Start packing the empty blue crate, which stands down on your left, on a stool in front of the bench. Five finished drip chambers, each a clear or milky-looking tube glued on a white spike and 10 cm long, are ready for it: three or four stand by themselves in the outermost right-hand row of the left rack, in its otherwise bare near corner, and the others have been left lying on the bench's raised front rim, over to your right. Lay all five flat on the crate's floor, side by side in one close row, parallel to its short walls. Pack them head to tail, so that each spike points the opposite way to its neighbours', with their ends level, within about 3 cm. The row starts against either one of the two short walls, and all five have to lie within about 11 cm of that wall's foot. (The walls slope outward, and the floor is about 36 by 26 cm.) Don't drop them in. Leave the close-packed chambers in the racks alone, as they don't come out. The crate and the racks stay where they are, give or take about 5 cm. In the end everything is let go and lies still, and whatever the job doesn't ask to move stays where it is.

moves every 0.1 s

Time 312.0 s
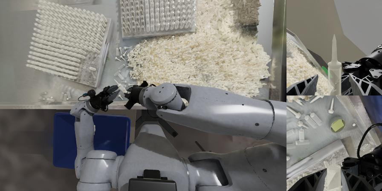C595 R468622250430571510448458426017e583547228 L464617254585483550522426437040e408632145

L504499501
L504498502
L505498502e494497503
L505498502e494496503
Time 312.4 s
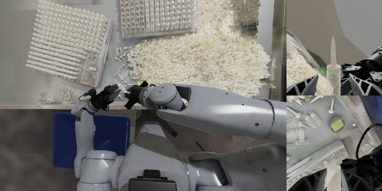C595 R468622250430571510448458426017e583547228 L466617255585482550522426437040e407632146

L505500502
L503500501500500500461
L501500500500500500461
L500500500500500500475
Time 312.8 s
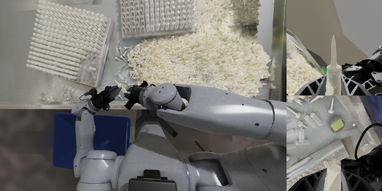C595 R468622250430571510448458426017e583547228 L466617256585483550522426437018e406632147

L500500500500500500484
L500500500500500500484
L500500500500500500484
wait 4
R500501500500500500520
R500501500500500500520
R500500500500500500517
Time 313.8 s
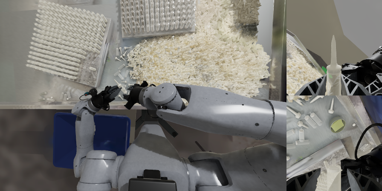C595 R468622250430571510448458426034e583547228 L466617256585483550522426437017e406632147

hold
hold
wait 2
R506496500
R511493500
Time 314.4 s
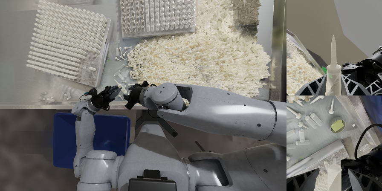C595 R469621250430571509448458426036e585547226 L466617256585483550522426437017e406632147

R521485500
R529480500
R534474502
R536472503
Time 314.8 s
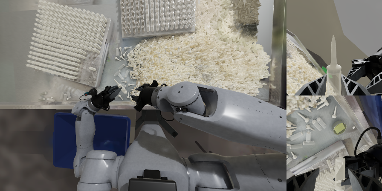C595 R481614249430571508448458426036e595548218 L466617256585483550522426437017e406632147

R522481503
R507492503
hold
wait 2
L497501498e503501497
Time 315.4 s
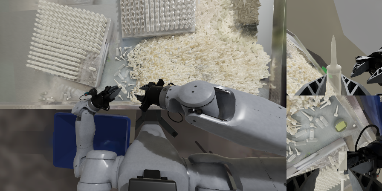C595 R484610250430570510448458426036e600549214 L466617256585483550522426437017e406632147

L488503493501497501490e512502487
L475509486501492503490e524501472
L463516476499488505490e537498459
L453524466495485507490e548492451
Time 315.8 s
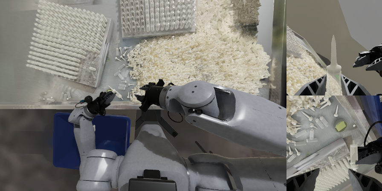C595 R484610250430571510448458426036e600549214 L456622248580488558533428440017e418631135

L447532456490482510490e557483448
L445538445485480513490e563472449
L446539433479480515490e566463454
L451535425475480515490e565458463
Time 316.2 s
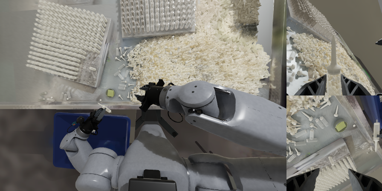C595 R484610250430571510448458426036e600549214 L438635228566513574556426463017e439623117

L459527424474481513490e561456474
L469518429475483510490e553459484
L478510443479487508490e540467491
L487504464487492505490e524479496
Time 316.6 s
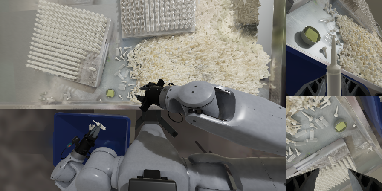C595 R484610250430571510448458426036e600549214 L424644199543549576572430505017e461607110

L495500485494497502490e510491499
L499500496
hold
hold
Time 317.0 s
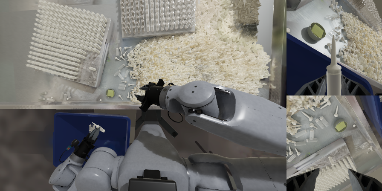C595 R484610250430571510448458426036e600549214 L423644196541552575572431508017e463605110

hold
L498505499499499502490e501501500
L491521495495499505490e498502500
L481543489489499509490e493503500
L473561482484499513490e488504499
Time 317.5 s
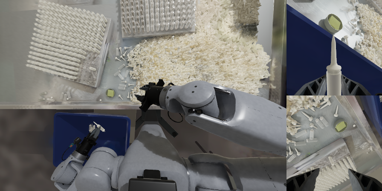C595 R484610250430571510448458426036e600549214 L417657192533565568579441517017e461606110

L467572475481500517490e487504500
L463578468479501520490e485505500
L460579463477504522490e483505500
L460574460477507523490e481506501
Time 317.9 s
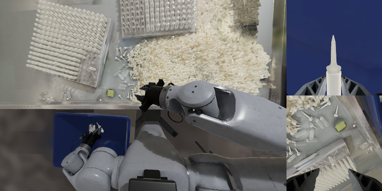C595 R484610250430571510448458426036e600549214 L400689177509591541593477528017e455608110

L459565461479510523490e481506501
L461555464481513523490e482505502
L464544471483514522490e483504502
L470533480486515520490e485504502
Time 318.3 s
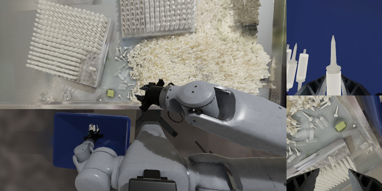C595 R484610250430571510448458426036e600549214 L383709162481597516598517511017e449609110

L476523489490514516490e488504502
L484516494493511511490e491503502
L491510498496507507490e494502501
L497504500499503503490e497501501
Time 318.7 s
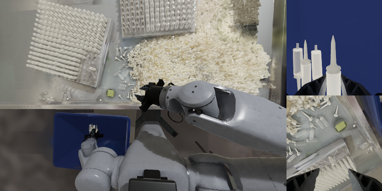C595 R484610250430571510448458426036e600549214 L377715160468594511595532496017e445610111

hold
hold
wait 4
L498506500
L496511501
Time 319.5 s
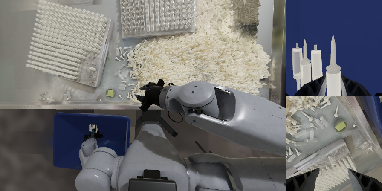C595 R484610250430571510448458426036e600549214 L376716159468594511594532496017e445611111

L494512502
L494512503
L494512502e499515507
L494513502e499515507
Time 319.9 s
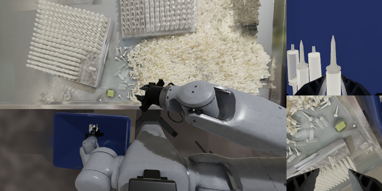C595 R484610250430571510448458426036e600549214 L374720160468594510594533495017e443615113

L494510502
L493507502
L492503502
L492501502
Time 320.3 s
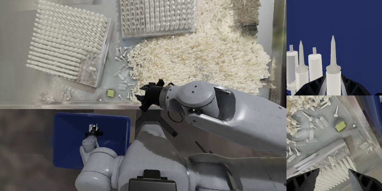C595 R484610250430571510448458426036e600549214 L372723160468594511594532495017e442617114

L500500500
L500500500
L504502500
L504501501
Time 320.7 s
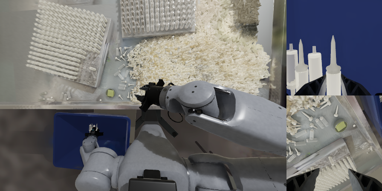C595 R484610250430571510448458426036e600549214 L372723160468594511594533495017e442617114

L503500501
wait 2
L498499500
L497498500
L495498500
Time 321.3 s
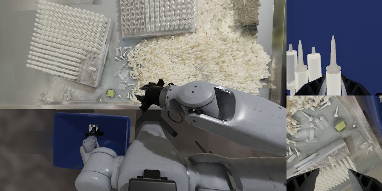C595 R484610250430571510448458426036e600549214 L372723160468594511594533495017e443617114

L494499500
L497500500500500500514
L500500501500500500508
L501496502500500500505
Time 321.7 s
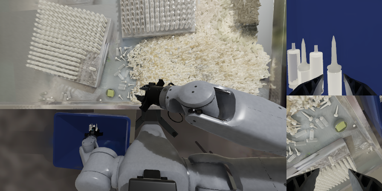C595 R484610250430571510448458426036e600549214 L371723159468594510594533495026e442617114

L501492502
L500484501
L499479500
L492471514505499502500e510499498
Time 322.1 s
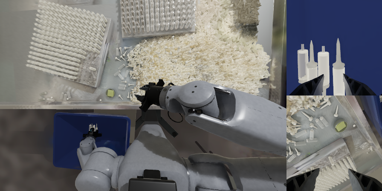C595 R484610250430571510448458426036e600549214 L371717160468594510594533495025e443614112

L485466527509497504500e511506501
L480463537512497506516
L481462539512497506516
L482460537512497506509
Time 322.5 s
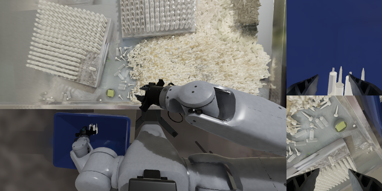C595 R484610250430571510448458426036e600549214 L364701174460589524592540505039e446617113

L483458536513497506500
L484456533513497507500
L485454532512498507500
L488452529512498507500
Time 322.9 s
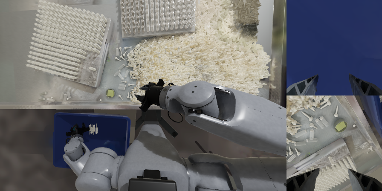C595 R484610250430571510448458426036e600549214 L359686186452581535588545515040e448619114

L489450528512498507500
L491449525512498507500
L493447524512499507500
L496447522512499507500
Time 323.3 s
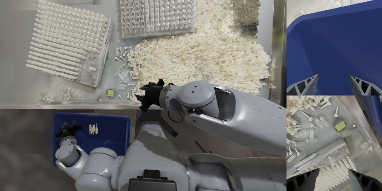C595 R484610250430571510448458426036e600549214 L355663197444567548582550526040e450622116

L498446521511499507500
L500446518511499507500
L502445517511500508500
L501467509506500505500e502500500
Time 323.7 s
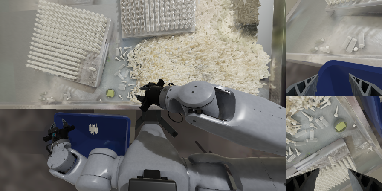C595 R484610250430571510448458426036e600549214 L355643204438555556577554534040e452625118

L500488503e499497498
hold
hold
hold
L502501509502502499500e496502501
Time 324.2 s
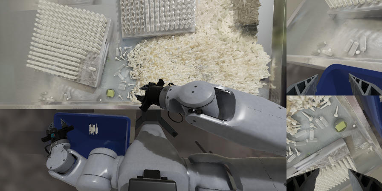C595 R484610250430571510448458426036e600549214 L355642205437554557577554534040e450625117

L508506529506507496500e485505504
L517512557510515492500e471508508
L528516579514522488500e456510513
L541516592515526485500e447509519
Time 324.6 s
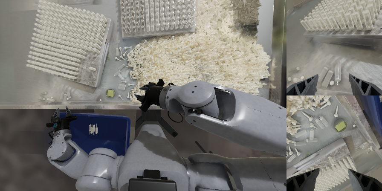C595 R484610250430571510448458426036e600549214 L364646230460550577590538522040e438627121

L551516594514527483500e441507525
L559514591512527483500e439503531
L561515580509525483500e441498535
L558515566506523485500e445493537
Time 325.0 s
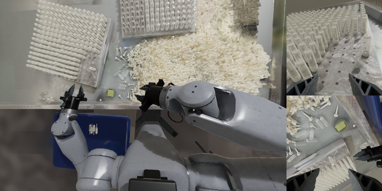C595 R484610250430571510448458426036e600549214 L388652264503539592599513492040e415628132

L549516551502519488500e453490536
L538515537500514491500e462489532
L526512526499509494500e472489525
L514509514499505496500e483493516
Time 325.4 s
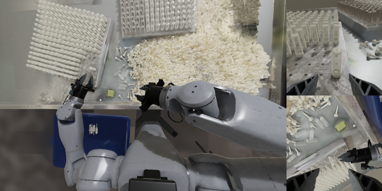C595 R484610250430571510448458426036e600549214 L401657278523537590597500475040e401624143

L506504506e493497507
L501502502
L500500501
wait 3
L502501505
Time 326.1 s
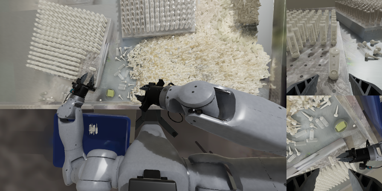C595 R484610250430571510448458426036e600549214 L402658279525537590596499474040e400623145

L504503510
L504504513
L504505513
L504505513
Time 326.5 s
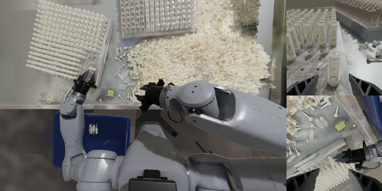C595 R484610250430571510448458426036e600549214 L404659284525537590596499474040e398624149

L504505512
L503504511
L502503510
L501501506500500500461
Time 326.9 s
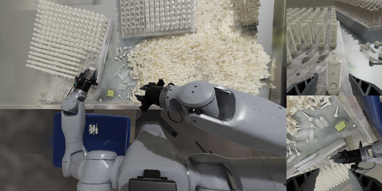C595 R484610250430571510448458426036e600549214 L405661288525537590596499474040e397625153

L501500502500500500461
L500500500500500500475
L500500500500500500484
L500500500500500500484
L500500500500500500484
L500494500
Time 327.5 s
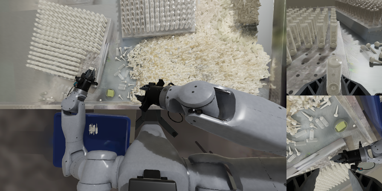C595 R484610250430571510448458426036e600549214 L405661288525537590596499474017e397625153

L500487500
L500476500
L500470500
L496467488
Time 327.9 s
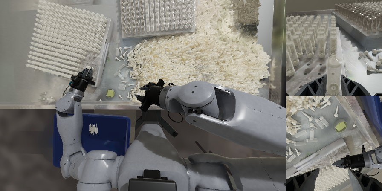C595 R484610250430571510448458426036e600549214 L405653288525537589596499474017e396624153

L493468477
L489471465
L488472460
L486473457
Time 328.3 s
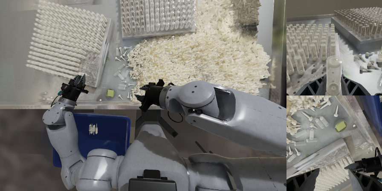C595 R484610250430571510448458426036e600549214 L401639274526537589596499473017e401621141

L486473457
L485473457
L485473457
L490484474
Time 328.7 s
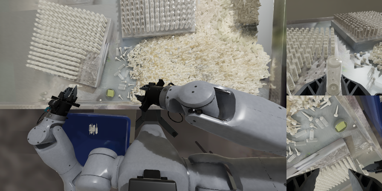C595 R484610250430571510448458426036e600549214 L397629258525537590596499473017e409618130

L495495491
hold
hold
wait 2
L495503497500498502490e503499497
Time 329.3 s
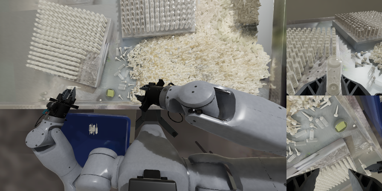C595 R484610250430571510448458426036e600549214 L396628256524537590597500474017e411617128

L483509486499493508490e514498487
L466516471499487515490e530496476
L455518454498483521490e545492468
L451518440495480525490e555487465
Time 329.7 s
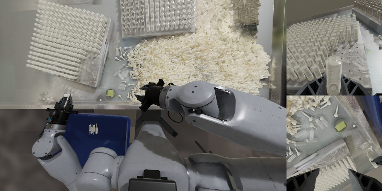C595 R484610250430571510448458426036e600549214 L381634243497542591597524492017e424615119

L453511431492481528490e561481468
L461504429489483528490e561477474
L470498434489486526490e557477481
L482494447490491520490e546480489
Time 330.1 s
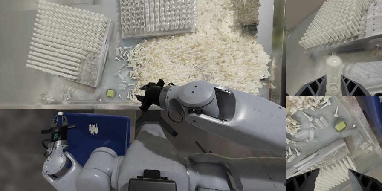C595 R484610250430571510448458426036e600549214 L367635216462546580581559505017e445607110

L490496466493494512490e529487494
L496497486497497505490e512494498
L499499497
hold
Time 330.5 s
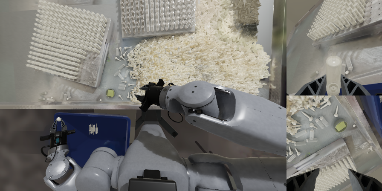C595 R484610250430571510448458426036e600549214 L365634210455546576576565505017e452604108

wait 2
L497511496498498499490e499501500
L491539482492493494490e498505501
L490576465484488488490e496510503
L497605450477484483490e495514504
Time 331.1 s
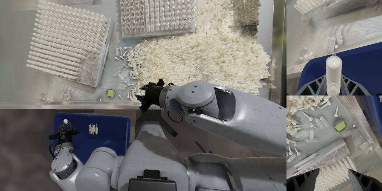C595 R484610250430571510448458426036e600549214 L362656199452564560582557505017e451607109

L511621439472483481490e494516505
L527622432469484482490e494516506
L541610431469487483490e495516506
L545588438472491486490e496514506
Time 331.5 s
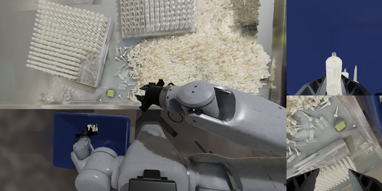C595 R484610250430571510448458426036e600549214 L372701169461591514592539503017e449612111

L540563452477495490490e496511505
L527536472486498494490e497507503
L513515491495500497490e499503502
L503504499
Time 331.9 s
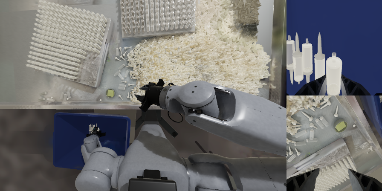C595 R484610250430571510448458426036e600549214 L381714159468595497595532501017e448615112

hold
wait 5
L498505501
L497509501
L496511501
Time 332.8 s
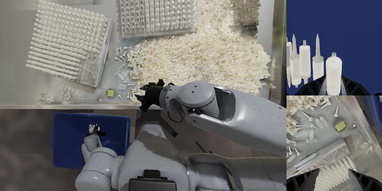C595 R484610250430571510448458426036e600549214 L381716159468595497595532500017e447616113

L495512501
L495512501e501512506
L495512501e502513506
L495510501
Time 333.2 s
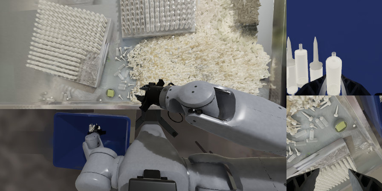C595 R484610250430571510448458426036e600549214 L379721160468595497595532500017e447621115

L494507500
L494504499
L493501499
L493501499
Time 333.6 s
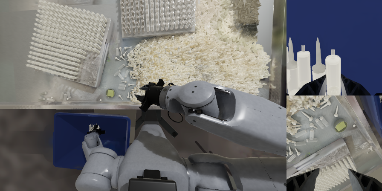C595 R484610250430571510448458426036e600549214 L377723160468595497595532500017e445622116

L493500500
L496500500500500501514
L500500500500500501508
L501497500500500500506
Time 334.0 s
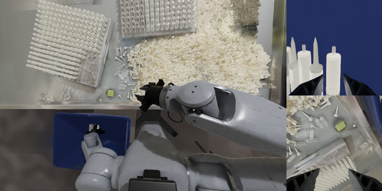C595 R484610250430571510448458426036e600549214 L375723160468595497595532500025e445622116

L500493500
L495492499e502501500
L492493499e501503501
L494492500
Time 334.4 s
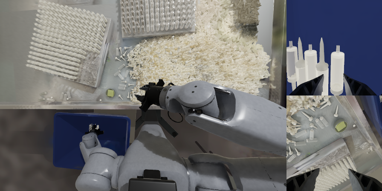C595 R484610250430571510448458426036e600549214 L374721160468595497595532499025e445622116

L498491499
L499484500
L499479500
L497474511507497501500
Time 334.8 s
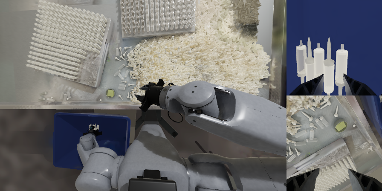C595 R484610250430571510448458426036e600549214 L374715160468595497595532500025e445620115

L495472522513495501500
L493470527516495501536
L492470530517495501536
L491468529518495502523
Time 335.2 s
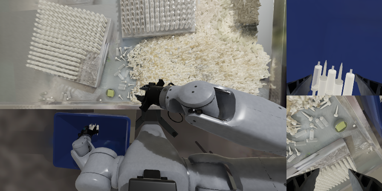C595 R484610250430571510448458426036e600549214 L371702173467593518594531514058e450621115

L491466529518495502505
L491463527517495502500
L491461528517496502500
L491458527518496503500
